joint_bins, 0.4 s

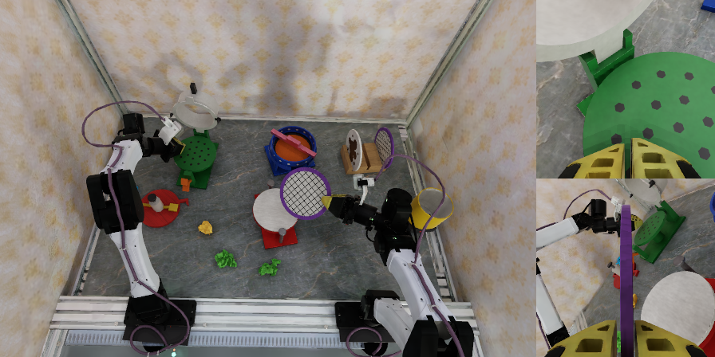R joints -1 58 28 11 -62 32, 269 -156 229, 46 88 -15, 54 -40 -74, 6. L joints 17 127 99 -32 41 51, 536 304 92, 50 -57 -65, -75 -67 0, 0. Camera -108 11 995, 50 -1 -87, 1 -100 2

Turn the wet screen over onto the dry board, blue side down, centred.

112 168 120 162 102 188 0 128 128 128 128 128 128 0
